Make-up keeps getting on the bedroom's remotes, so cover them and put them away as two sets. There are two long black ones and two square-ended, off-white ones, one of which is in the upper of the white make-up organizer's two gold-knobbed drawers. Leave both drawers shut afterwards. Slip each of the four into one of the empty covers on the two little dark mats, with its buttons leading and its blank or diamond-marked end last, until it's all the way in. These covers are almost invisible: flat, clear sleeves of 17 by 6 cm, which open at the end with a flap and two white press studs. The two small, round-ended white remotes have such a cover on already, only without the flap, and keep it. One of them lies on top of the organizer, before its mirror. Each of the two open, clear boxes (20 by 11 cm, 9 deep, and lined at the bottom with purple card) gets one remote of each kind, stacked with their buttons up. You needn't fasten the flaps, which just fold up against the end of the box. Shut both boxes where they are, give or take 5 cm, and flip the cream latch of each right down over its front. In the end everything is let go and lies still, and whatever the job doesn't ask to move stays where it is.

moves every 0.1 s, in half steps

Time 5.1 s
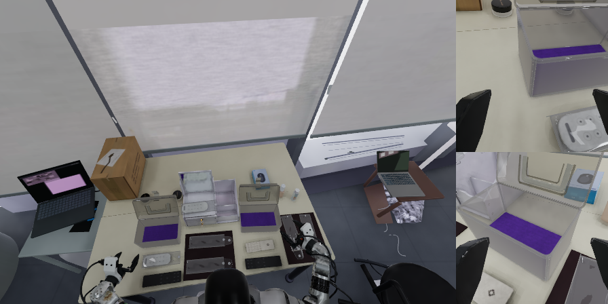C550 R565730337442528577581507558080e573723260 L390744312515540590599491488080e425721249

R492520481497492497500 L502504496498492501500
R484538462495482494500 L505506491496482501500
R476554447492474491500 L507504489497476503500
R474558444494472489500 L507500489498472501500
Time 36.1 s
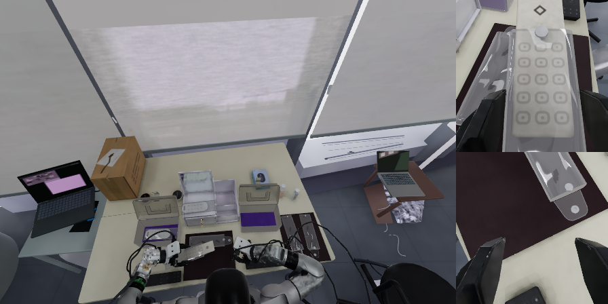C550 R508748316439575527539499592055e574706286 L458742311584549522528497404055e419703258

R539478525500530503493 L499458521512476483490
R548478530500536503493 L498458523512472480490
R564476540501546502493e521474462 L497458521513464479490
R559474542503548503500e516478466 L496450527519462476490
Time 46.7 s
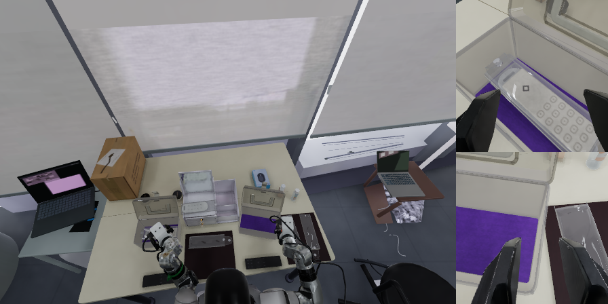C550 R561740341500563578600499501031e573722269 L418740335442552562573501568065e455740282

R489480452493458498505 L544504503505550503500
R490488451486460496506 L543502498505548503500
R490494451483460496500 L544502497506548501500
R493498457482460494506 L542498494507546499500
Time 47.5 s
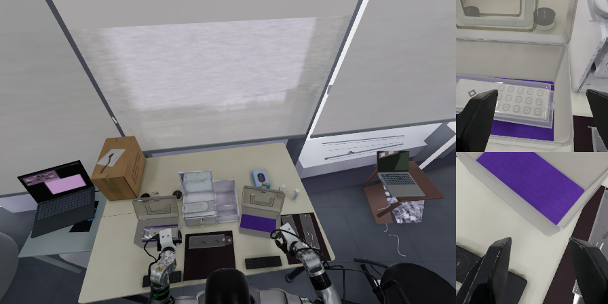C550 R556739326467576556585499552046e580706261 L433740334485548587599502515069e437737262

R497504484492462496500 L538490489506542495500
R497504487493460495506 L534488487507542496500
R498506488493460495505 L529486489506542498500
R501508489495460497507 L529486489506540498500
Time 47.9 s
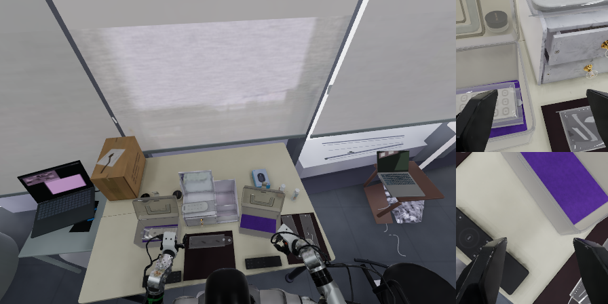C550 R554739323455579542569500573053e581700261 L442739332513546588599500486070e431732255

R504512486495460497500 L527488488504540499500
R507514484496458498506 L524492488502540499500
R509514482497458497500 L524492491502540499500
R513516481499458498506 L522494492500540500500
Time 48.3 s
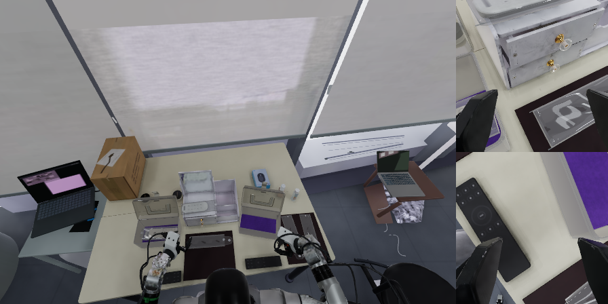C550 R553741320447580526546502589061e581698263 L450739330538546580591498459070e427727253

R516518479500458497500 L522496492498538501500
R522522476502458499500 L519500492498538504505
R525526471503458500500 L522500495498540504505
R528530469503458503500 L520502496498540504500
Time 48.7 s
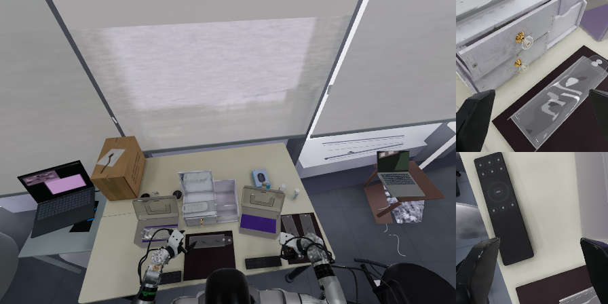C550 R555744315441580511520501598063e580700265 L457740329557548566576498435074e425723256

R529532466503458503500 L519504497497540505500
R519540466503458503500 L516508497495538507500
R509546464500460503500e496522514 L516512497495538509500
R502534475498476501500e497504513 L516514500495538512500
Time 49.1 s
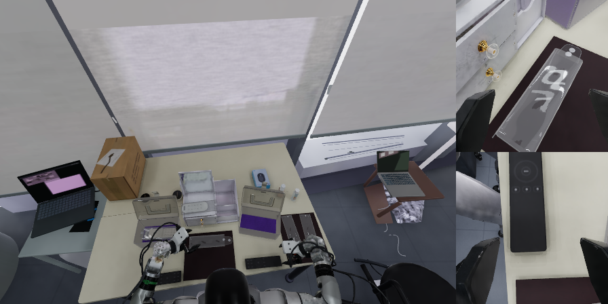C550 R557751310439579497494499600063e580705266 L463742328571553546556498417074e423720263

R506518485497490500500 L516516500495538512500
R502504496 L516520500496536514500
L516522500496536514500
R501500504e501482507 L517522502496538514500
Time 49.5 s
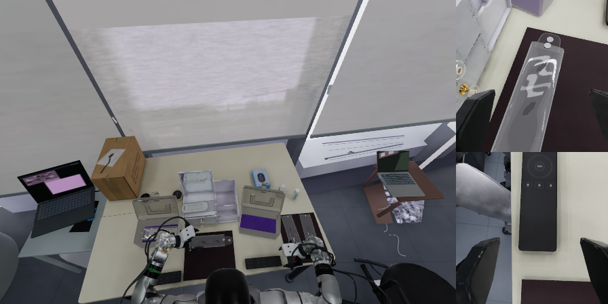C550 R557752308439579494490500599063e580704267 L468745327576560525532499405074e424718271

R503500503e501480507 L518520503497536513500
L508514504498522510500
L505510503501514507500
L505504506503508503500
